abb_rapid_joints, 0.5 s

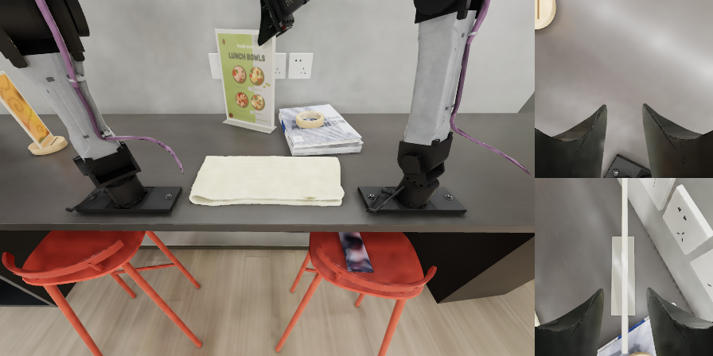R joints 34 107 109 -36 -26 -17, 389 18 284, 38 78 -49, 90 -43 1, 41. L joints 46 63 67 -56 10 13, 197 493 213, 54 30 -79, 49 -87 0, 33. Camera -328 2 343, 77 1 -64, 1 -100 0
T_ROB_R: MoveAbsJ [33.9,106.6,108.5,-35.6,-26.2,-17.1], vmax, fine, tool0;
T_ROB_R: g_MoveTo 40.6;
T_ROB_L: MoveAbsJ [46.3,63.0,66.7,-56.4,10.3,13.3], vmax, fine, tool0;
T_ROB_L: g_MoveTo 33.1;

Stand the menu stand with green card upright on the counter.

T_ROB_R: MoveAbsJ [34.6,108.5,109.6,-34.2,-25.3,-15.6], vmax, fine, tool0;
T_ROB_R: g_MoveTo 39.6;
T_ROB_L: g_MoveTo 33.3;
